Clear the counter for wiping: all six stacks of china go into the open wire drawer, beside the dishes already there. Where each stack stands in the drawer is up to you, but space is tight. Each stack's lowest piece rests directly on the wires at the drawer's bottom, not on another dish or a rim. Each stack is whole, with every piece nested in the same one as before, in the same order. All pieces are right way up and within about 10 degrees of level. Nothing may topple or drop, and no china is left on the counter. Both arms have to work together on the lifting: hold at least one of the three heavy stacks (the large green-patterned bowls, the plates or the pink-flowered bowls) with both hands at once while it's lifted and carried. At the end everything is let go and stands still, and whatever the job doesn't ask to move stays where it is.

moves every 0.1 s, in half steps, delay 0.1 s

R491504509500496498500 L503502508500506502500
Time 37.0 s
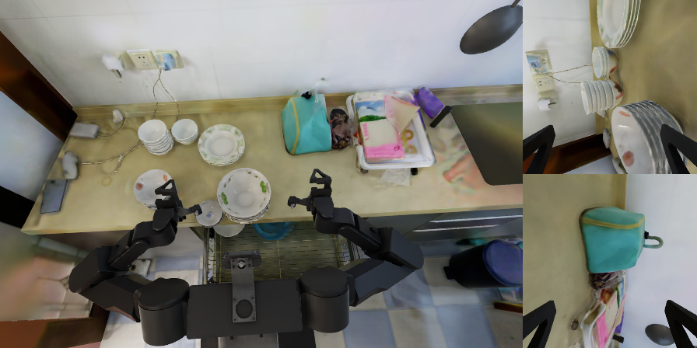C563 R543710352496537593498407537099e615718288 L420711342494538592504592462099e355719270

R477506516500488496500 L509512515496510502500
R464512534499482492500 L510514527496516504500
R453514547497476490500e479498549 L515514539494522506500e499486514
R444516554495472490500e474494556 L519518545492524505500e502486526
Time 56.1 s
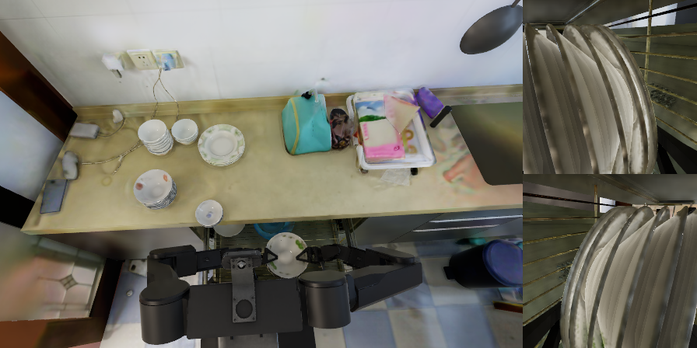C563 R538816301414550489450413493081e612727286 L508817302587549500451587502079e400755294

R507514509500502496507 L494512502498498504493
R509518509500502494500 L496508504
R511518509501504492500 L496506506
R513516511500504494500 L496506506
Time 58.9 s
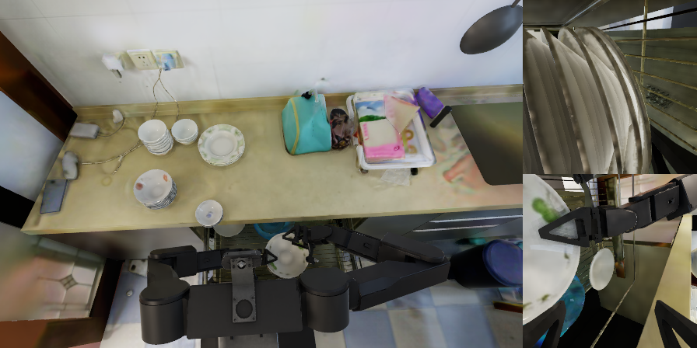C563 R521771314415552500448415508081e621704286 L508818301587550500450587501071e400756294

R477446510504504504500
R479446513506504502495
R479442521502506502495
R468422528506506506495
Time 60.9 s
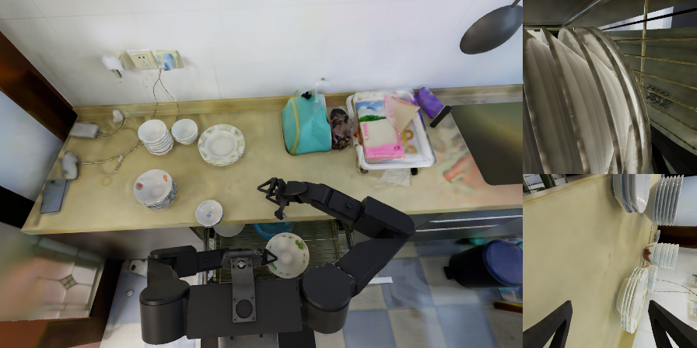C563 R496735351414547521455412514068e606706311 L508818301587550500450587501071e400756294

R480492585502512498500
R492492564502510498500
R494496560500508498500
R491498574500510496500
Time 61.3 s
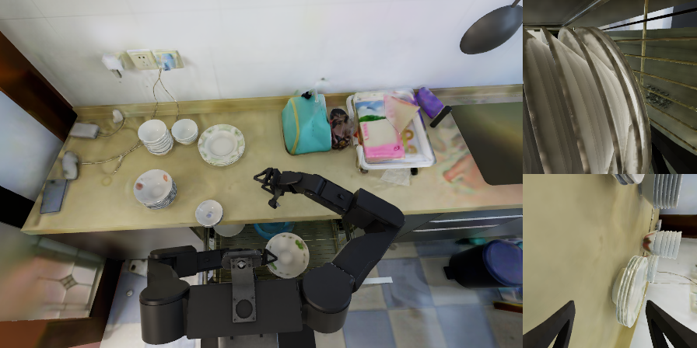C563 R492734362415548524455412516064e600707317 L508818301587550500450587501071e400756294

R480494589502512496500
R490494561500510496500
R496498562500510496500
R491498572500512496500
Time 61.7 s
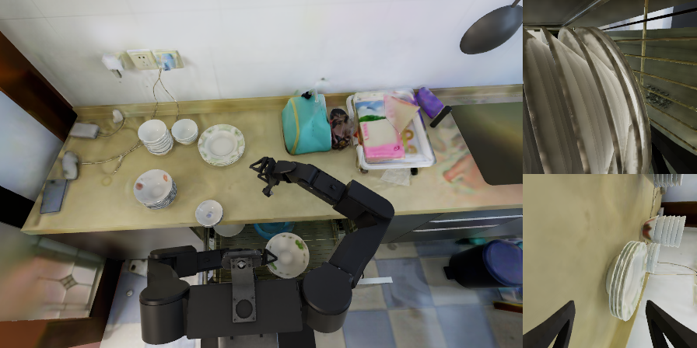C563 R488733374417548529455413517064e593706324 L508818301587550500450587501071e400756294

R482496583500512494500
R490496557500508496500
R498496554500510496495
R500498550498510496495
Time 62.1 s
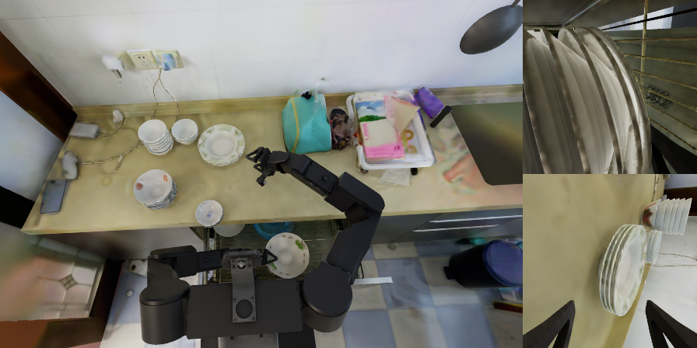C563 R484732385420550532454413520063e586705329 L508818301587550500450587501071e400756294

R492494550500510496500
R493492542500508496500
R499498536500506496500
R506498526500506496500
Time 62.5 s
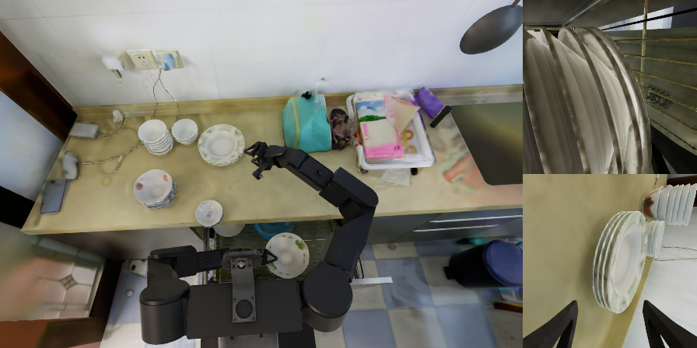C563 R481732391421551535454414522059e582704332 L508818301587550500450587501071e400756294

R506498523500506496500
R503496520
R500494524
R502494524500504498500
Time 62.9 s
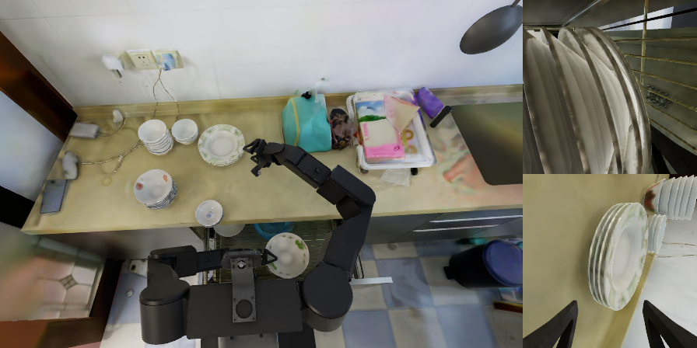C563 R480731394423552536453415523059e580703334 L508818301587550500450587501071e400756294

R504496526500506496500
R504496522500506498500
R505498514
R509500511
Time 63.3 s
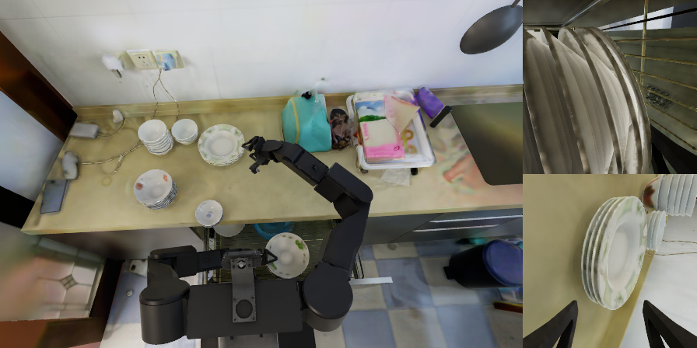C563 R479731396423553536453415524059e578702335 L508818301587550500450587501071e400756294

R509500509
R509500509
R509500509
R507498509
R508498507
R506496504
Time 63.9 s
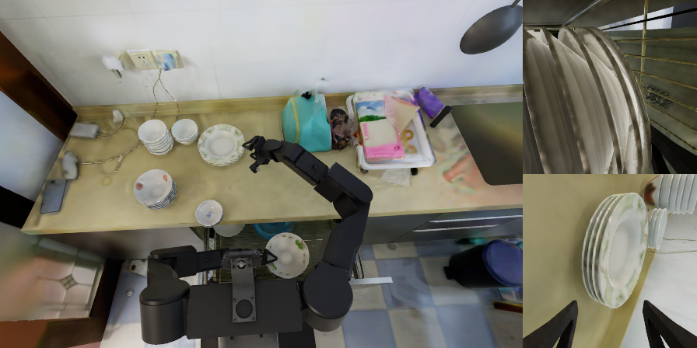C563 R479731397424553537453415524059e577702335 L508818301587550500450587501071e400756294

R504498502
R504498502
R504500502
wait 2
R496514502
R488528503
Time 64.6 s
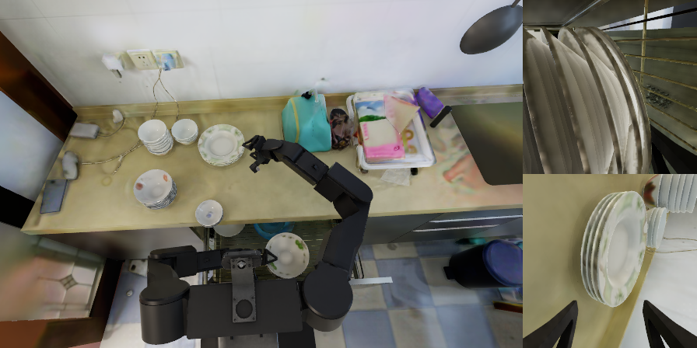C563 R480730398424553538453415524059e577702335 L508818301587550500450587501071e400756294

R482544503
R470558498
R462560497
R462552501
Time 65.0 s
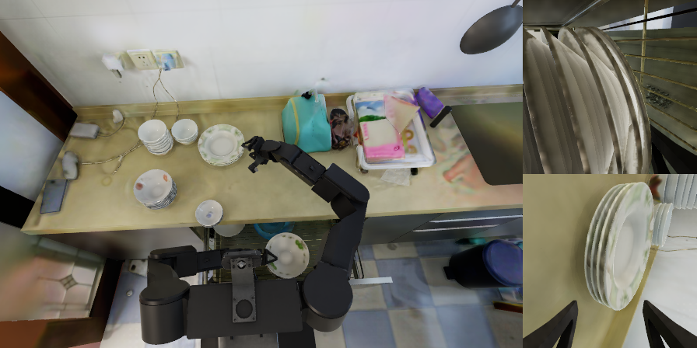C563 R478736400424552539453415523059e575705336 L508818301587550500450587501071e400756294

R461546507
R459544507
R455542509
R453536511
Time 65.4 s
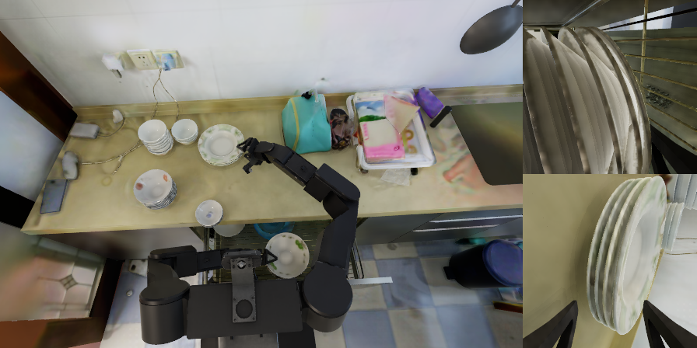C563 R472742403424552540453415523059e568707338 L508818301587550500450587501071e400756294

R457526511
R461520507
R476512502498500500460
R486510497498498500460
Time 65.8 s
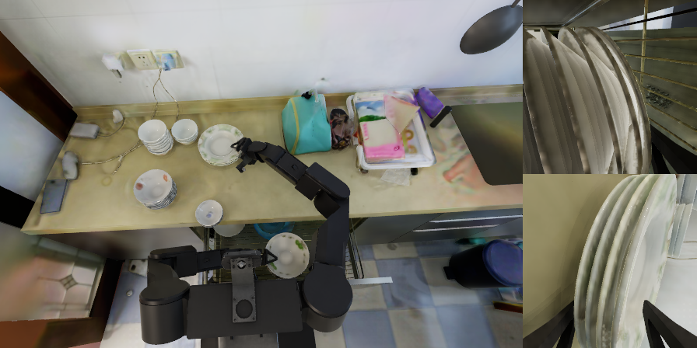C563 R465745406424553539453415524052e561708340 L508818301587550500450587501071e400756294

R490506495500498500460
R488502495500498500475
R489504491500498500484
R489506489498498500485
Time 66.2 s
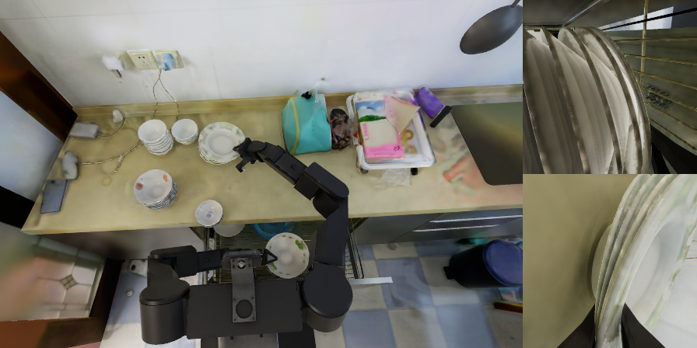C563 R465746406424553539453415524017e560708340 L508818301587550500450587501071e400756294

R489506489498496500485
R489498491
R490494493
R490488493
R494484496
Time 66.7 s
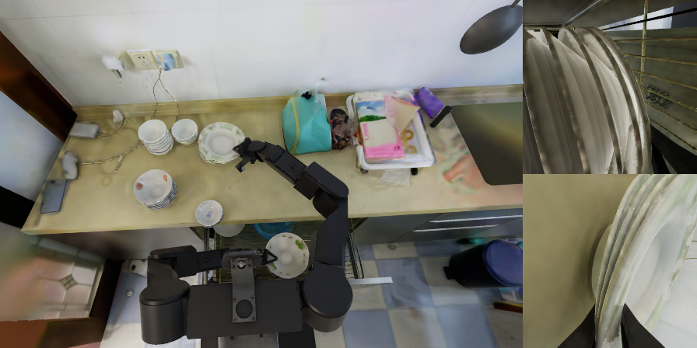C563 R465745406425553539453415525016e560708340 L508818301587550500450587501071e400756294

R496478496
R498472498
R500460498
R500456498
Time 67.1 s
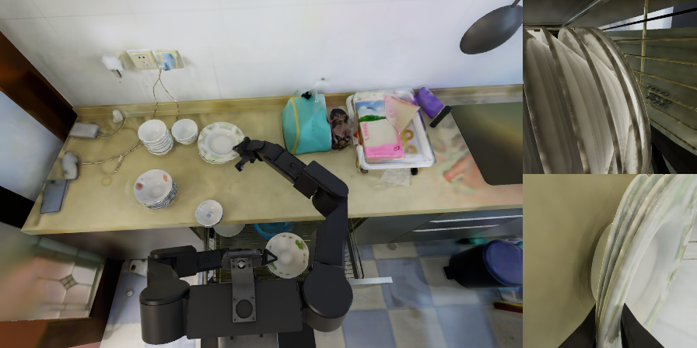C563 R465744406426555539452416525016e560707341 L508818301587550500450587501071e400756294

R500448498
R502440500
R504434502
R506424504506500506490
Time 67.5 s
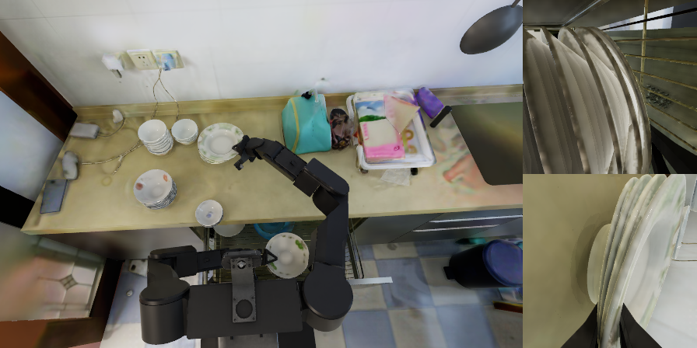C563 R465741405427558537449418527014e560704341 L508818301587550500450587501071e400756294

R502428506507500509490
R498432506509498511490
R497432508509498511490
R497432508509498511490
